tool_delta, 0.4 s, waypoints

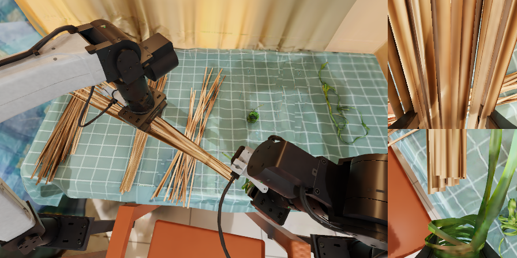R 121 432 59, -25 95 18, 58 0 81, 29. L -131 436 233, 0 100 0, 55 0 84, 43. Camera 564, -3 90 43, 100 4 0

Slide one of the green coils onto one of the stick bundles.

R511496506499500503471 L500500499500500500457
